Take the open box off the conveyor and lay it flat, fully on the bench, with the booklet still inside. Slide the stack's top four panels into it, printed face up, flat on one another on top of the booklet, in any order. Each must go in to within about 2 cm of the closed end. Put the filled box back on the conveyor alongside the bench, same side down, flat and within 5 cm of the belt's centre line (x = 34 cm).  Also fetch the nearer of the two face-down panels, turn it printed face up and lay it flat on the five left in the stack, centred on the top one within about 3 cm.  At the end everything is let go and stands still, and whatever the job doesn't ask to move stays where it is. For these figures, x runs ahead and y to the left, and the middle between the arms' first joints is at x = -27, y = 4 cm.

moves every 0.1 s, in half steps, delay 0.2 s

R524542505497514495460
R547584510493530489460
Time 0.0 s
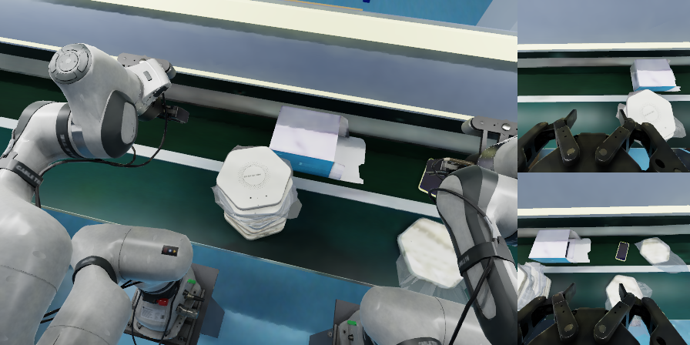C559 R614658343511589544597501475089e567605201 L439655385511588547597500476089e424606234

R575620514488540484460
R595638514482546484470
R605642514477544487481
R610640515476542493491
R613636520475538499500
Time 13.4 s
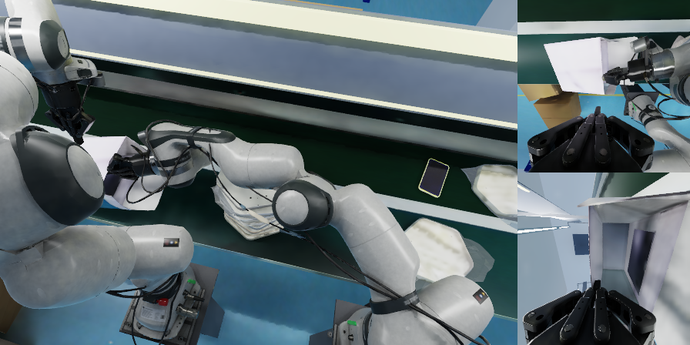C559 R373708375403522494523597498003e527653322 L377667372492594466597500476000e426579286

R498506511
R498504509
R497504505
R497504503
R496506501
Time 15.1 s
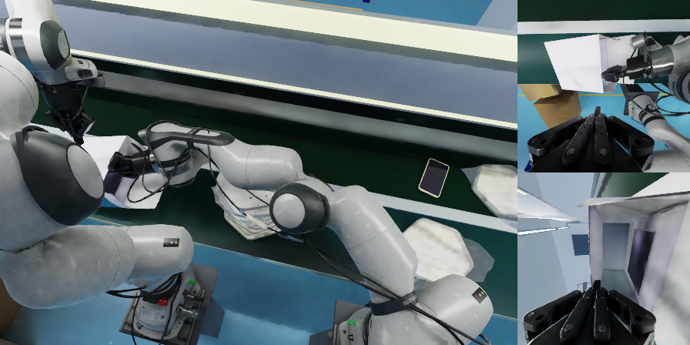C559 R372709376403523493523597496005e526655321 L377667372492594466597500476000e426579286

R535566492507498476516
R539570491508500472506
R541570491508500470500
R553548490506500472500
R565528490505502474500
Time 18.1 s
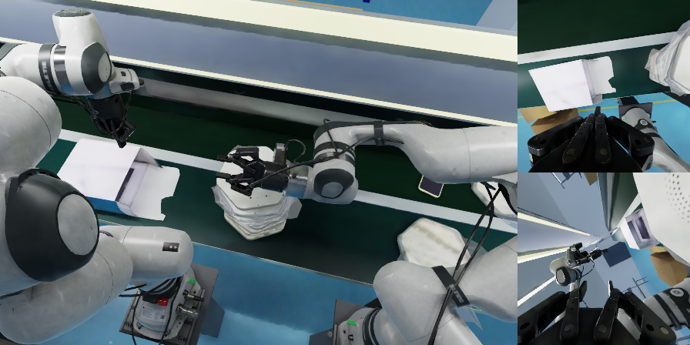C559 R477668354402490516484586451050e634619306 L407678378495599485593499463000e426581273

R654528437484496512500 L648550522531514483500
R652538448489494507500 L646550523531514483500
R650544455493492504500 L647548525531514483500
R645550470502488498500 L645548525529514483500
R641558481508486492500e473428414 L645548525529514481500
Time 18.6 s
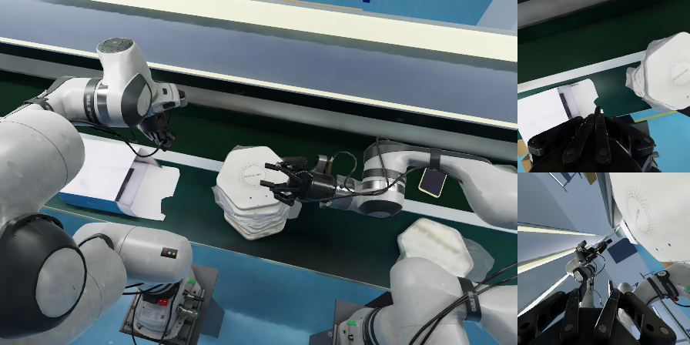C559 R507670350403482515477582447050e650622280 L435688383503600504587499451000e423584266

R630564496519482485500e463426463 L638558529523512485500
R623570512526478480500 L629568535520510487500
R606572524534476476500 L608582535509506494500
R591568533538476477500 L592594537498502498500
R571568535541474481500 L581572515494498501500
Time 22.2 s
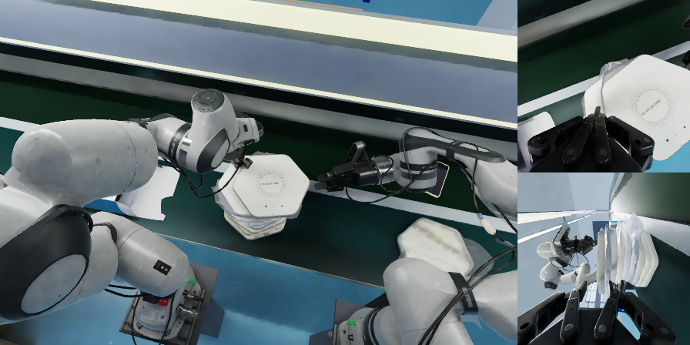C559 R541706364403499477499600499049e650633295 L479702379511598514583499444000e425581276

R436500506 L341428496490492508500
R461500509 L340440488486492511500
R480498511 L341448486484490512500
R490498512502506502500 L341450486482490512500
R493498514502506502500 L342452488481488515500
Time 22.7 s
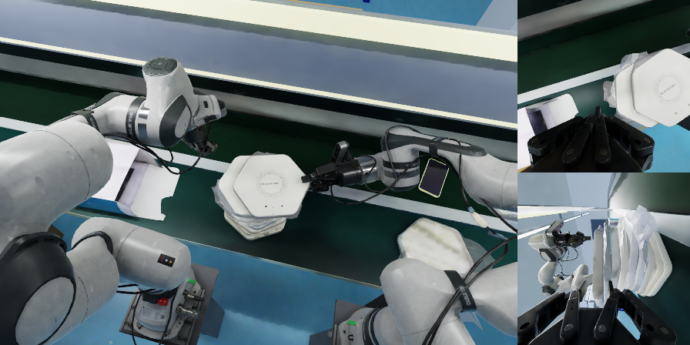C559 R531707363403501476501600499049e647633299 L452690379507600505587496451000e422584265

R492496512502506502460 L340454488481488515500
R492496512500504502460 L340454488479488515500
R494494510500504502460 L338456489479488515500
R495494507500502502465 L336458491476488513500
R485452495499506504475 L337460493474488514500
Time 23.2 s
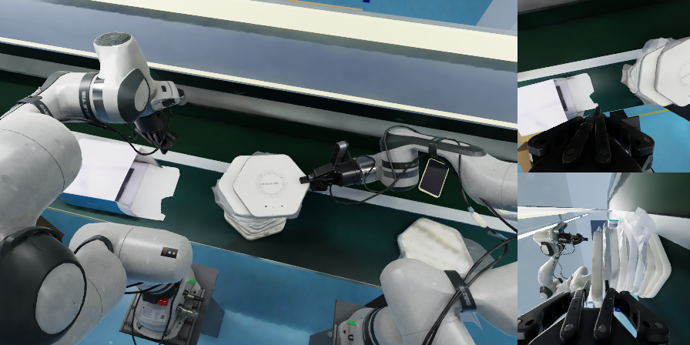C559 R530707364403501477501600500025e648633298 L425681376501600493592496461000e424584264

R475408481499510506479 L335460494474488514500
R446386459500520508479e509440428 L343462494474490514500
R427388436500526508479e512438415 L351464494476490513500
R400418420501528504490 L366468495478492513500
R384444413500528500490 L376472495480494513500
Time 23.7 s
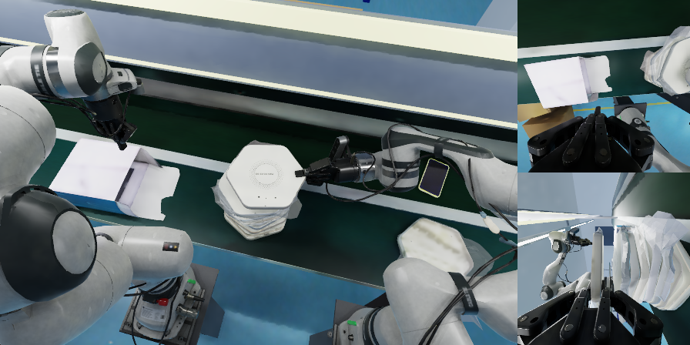C559 R523692364401495488495600501021e650631293 L399673373497598479596497472000e426581273

R368464433501522496490 L392476493482496510500
R357466456501518496490 L404478493484496510500
R354464496501512496490 L421482493488498509500
R346462526499506496490 L433486494489500507500
R344464553496500493490 L449490493491502506500
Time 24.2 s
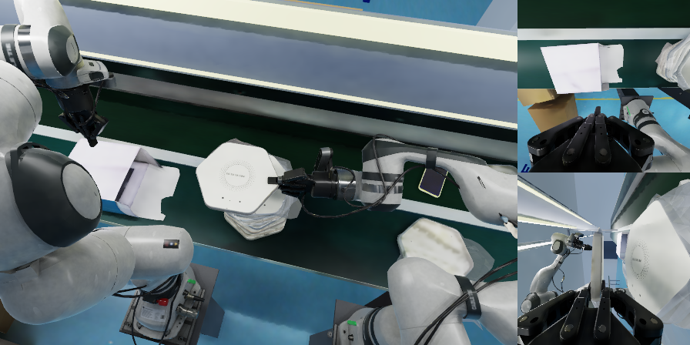C559 R500685352400501505501600501021e649631293 L383668373494595470597499478000e426579282

R342468574494498491490 L459494493493504506500
R343476588495496485490 L466496493495504505500
R345482594493494479490e340436628 L470498492497504505500
R344494590491496469490e316398602 L472496492497504505500
R344504584491498459490 L471496490497504505500
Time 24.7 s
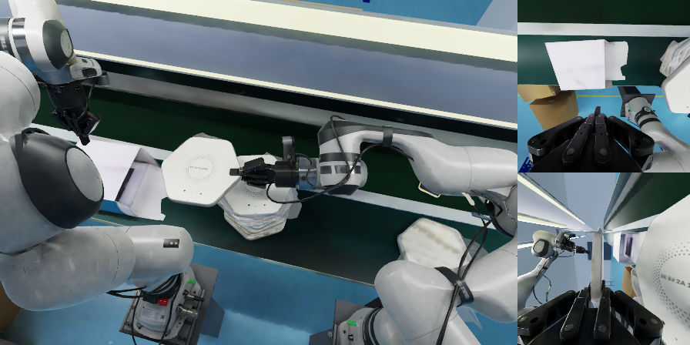C559 R474683361401510503510599498021e633636316 L380668373494594467598499479000e425579286

R355522565494500452490 L477498491
R366534552497500449490 L485498495
R389538543500500453490 L493500497
R405538544503500456490
R426532545502500465490
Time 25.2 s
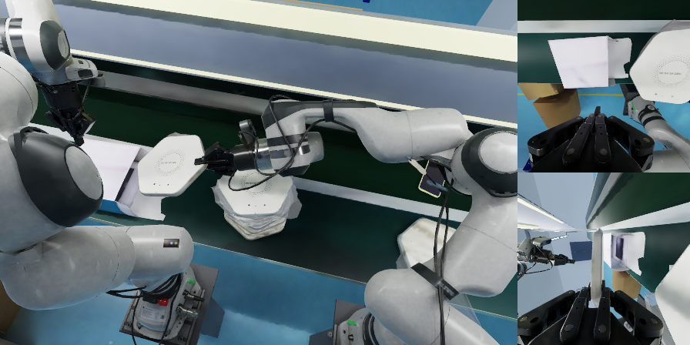C559 R449689369406534500534594490021e604622329 L377667372492594466597500477000e425579286

R438522542502498471490
R451508536502498479490
R459498529502496483490
R470486523502496491490
R479478517503496495490
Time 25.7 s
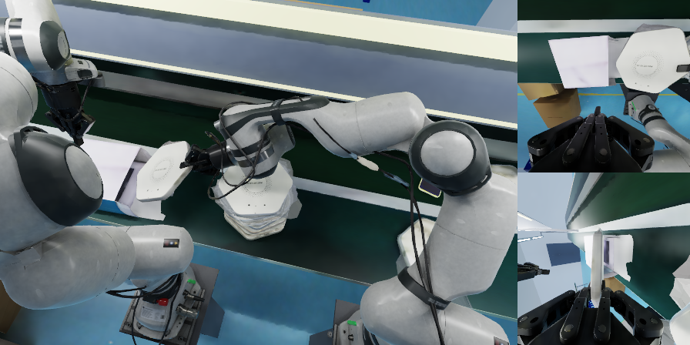C559 R439699373414551501551586489021e581611326 L377667372492594466597500477000e425579286

R485472514
R486472511
R485472507
R485472505
R486476503
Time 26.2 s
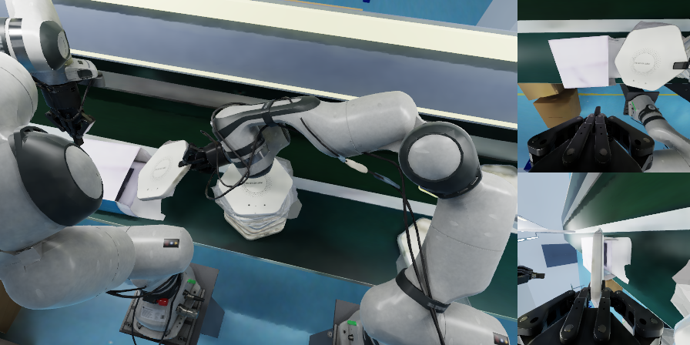C559 R438699375415553501552585490021e577609325 L377667372492594466597500477000e425579286

R490482500
R494492499
hold
R502504500
R502506502
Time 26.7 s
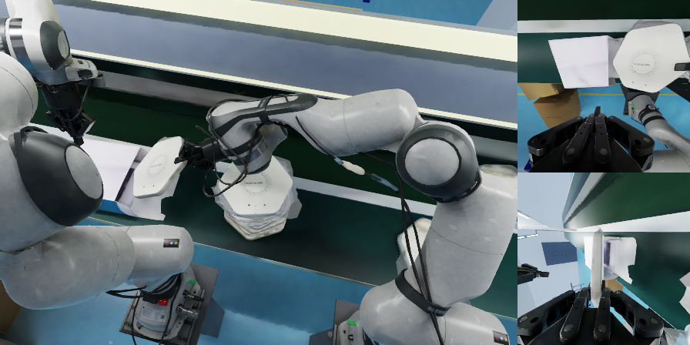C559 R436695375415553500553584492021e575607323 L377667372492594466597500477000e425579286

R502506502
hold
hold
hold
hold
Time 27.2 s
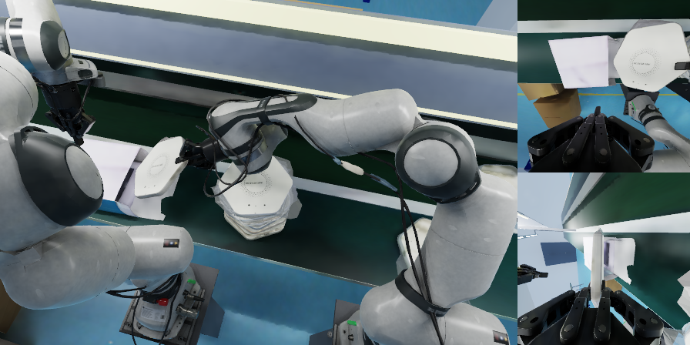C559 R437696375415553500553584491021e574606322 L377667372491594466597500477000e425579287

hold
L466526514504500499500
L430552526506498499500
L398576537510498498500
L378592541509498496500
R498496500 L373596545507498496500
R500494502 L373594549507496496500
R500496502 L379594554509496496500
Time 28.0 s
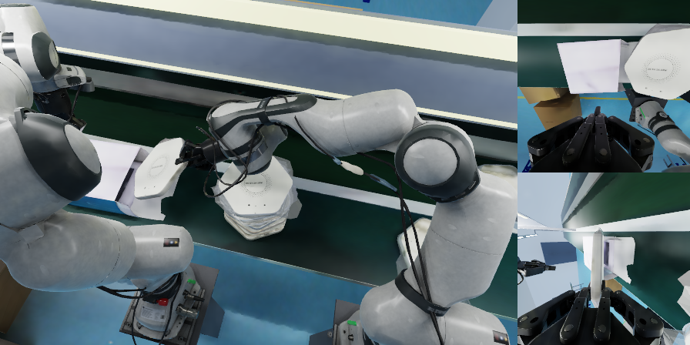C559 R437697375415553500553584491021e575607323 L361678376492595471598501478000e423579296

L380594557509496496500
L377594556511496495500
L375594554511496495500
R477516499 L372594553510496498500
R455530500498500502490 L370594553510496498500
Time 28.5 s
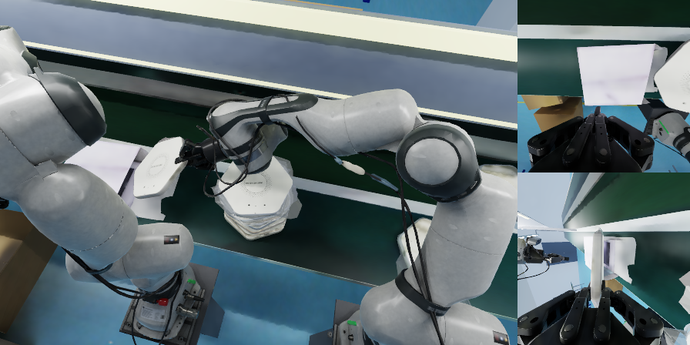C559 R437696375415553500552585491021e574608324 L341694384495597476598500480000e417582317

R435544502 L382604549510496498500
R420554508500500502490 L392616547510496498500
R415562515 L427624532508496498500
R415562521 L462628523
R414560527 L491602514
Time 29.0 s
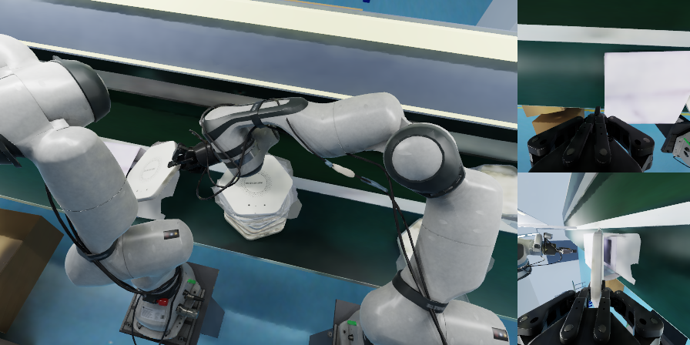C559 R428701373414551498551586491021e569614327 L322713391496598480598500482000e410592336

R414556529501504496490 L508572508
R416556529502504498490 L513538505506498499500
R416554527502504500490 L516516498508498498500
R416554527502504508490 L515506495508496500500
R418558528501506514490 L517504492508496500500
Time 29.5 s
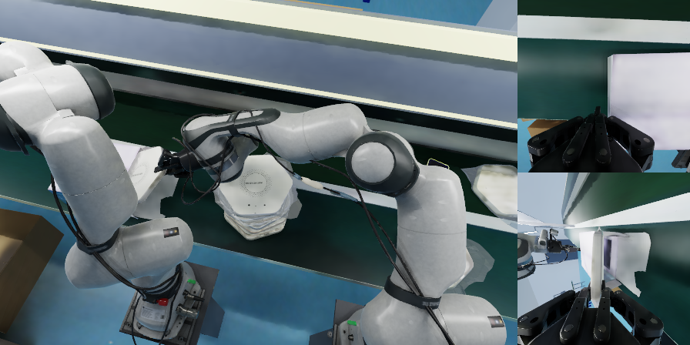C559 R414711376414551497551586492021e557626331 L323727393496598479598500480000e406599344

R418560528503506514490 L517502492508496498500
R416560529503506512490 L515500493508496498500
R424566525504504499525 L513498493508494498500
R430570518506504490525 L511498493508494498500
R437574512508502482524 L511498493508494498500
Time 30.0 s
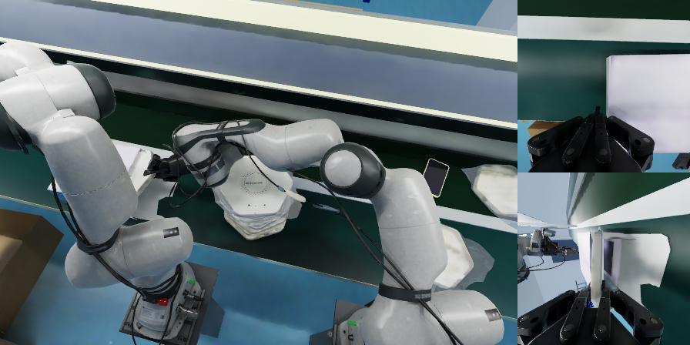C559 R402722379411545498545589491021e547640332 L323728393496598479598500480000e407598344

R440574505507500478515 L511498493508494498500
R438570506510498479506 L509496494506496501500
R434566508510496481500 L507496494506496501500
R449544509508498488500 L505498495
R463524508505500495500 L505498495
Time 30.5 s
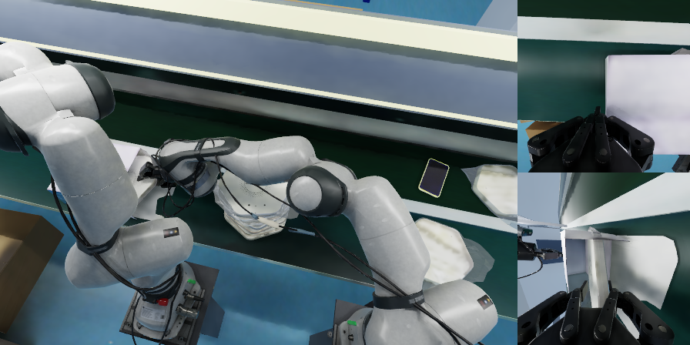C559 R394737380417556500556583497046e534648327 L324727393496598482598501481000e407597343

R501508504502500491500
R537500500501500487500
R562498494500500482500
R582496484499500478500 L498504502
R570490482500500480500 L498504502
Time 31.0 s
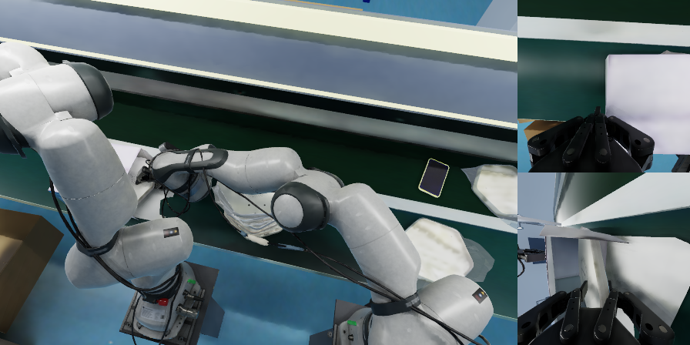C559 R393743381419559501559581499046e529651323 L325727392497599483598500482000e407596341

R554486484500500484500 L498504502
R536498486500502484482 L498504502
R526512486499502486482 L498504502
R518512488499502488485 L498502502
R512504491500502490500 L498502502
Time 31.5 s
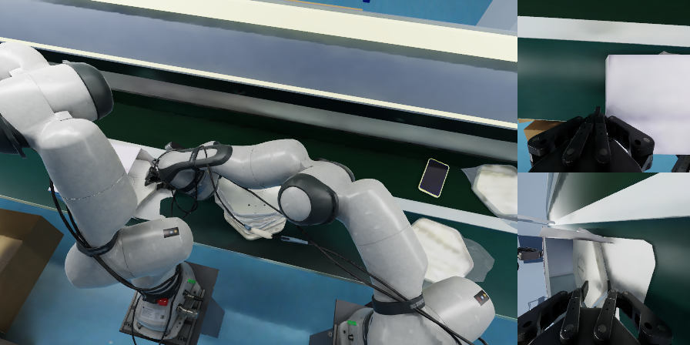C559 R401744380423564500564577499032e532646325 L325727392497599483598500483000e407596341

R507496492500502492500 L498502502
R505492495500502492500 L496502501
R505492495502502491500 L496502501
R505492495502502491500 L496502501
R505490493501502494500
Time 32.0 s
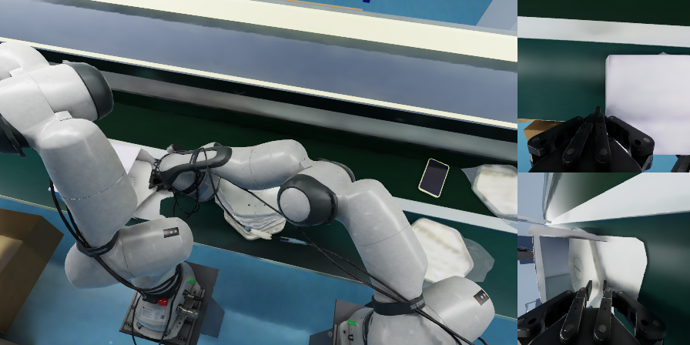C559 R402745379424565500565576498028e531645324 L325727392497599483598500483000e407596341

R505492493
R505496495 L497500503
R506500499 L497498503
R504502501 L497498503
R504504501 L496498501
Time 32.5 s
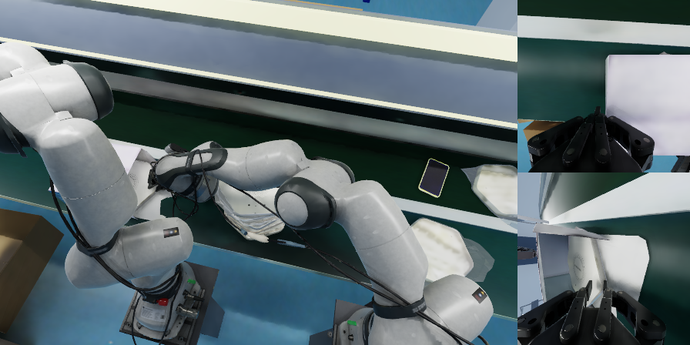C559 R402744379426567501567574498028e530642323 L325727392497598483598500483000e407597342

R502504502 L496498501
hold
hold
hold
hold
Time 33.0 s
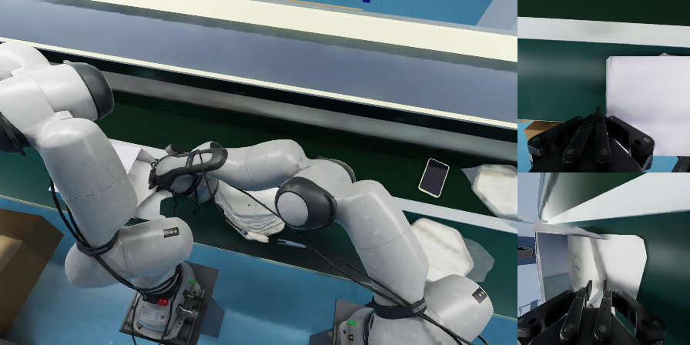C559 R402744379426568501568574498028e530642323 L325727393496598483598501483000e407597342

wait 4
R480500500501500504500
R462498504502500508500
R444498508501500512500
R431502513501500514500
R428506516503500514500
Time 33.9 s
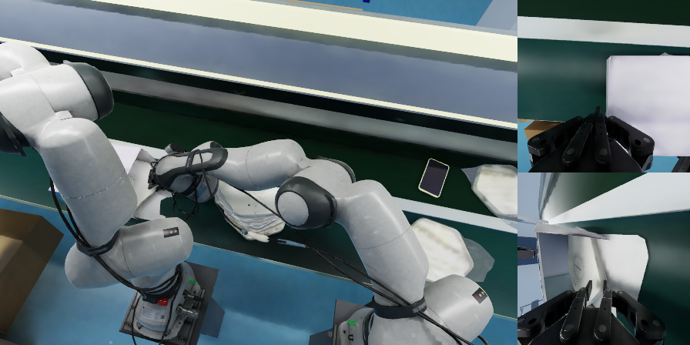C559 R401743378425567501567575498028e530643322 L325727392496598483598501483000e407597342

R426508516503498514500
R430508516503498514500
R436506514503496514500
R443506513501496512500
R450506513500496510500
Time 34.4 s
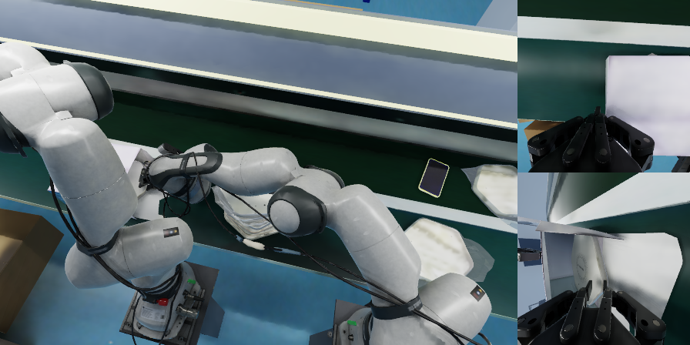C559 R392743380421562502562579497028e526651321 L325727392496598483599501483000e407597342

R457506511502496508500
R463506510502498508500
R471506506
R476506503
R480504502
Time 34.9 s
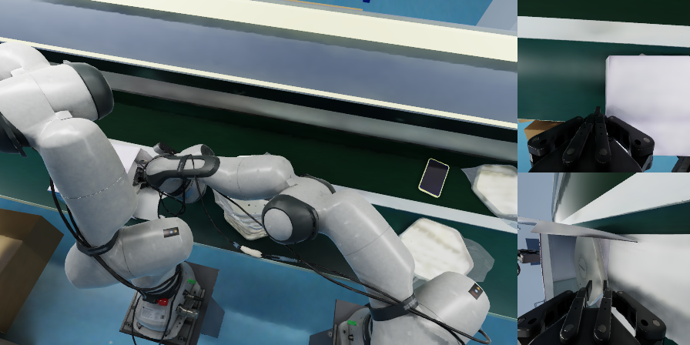C559 R387743381419559502559581498028e523657319 L325727392496598483599501483000e407597342

R482504502
R484502503
R490498508
R494492510
R498488509
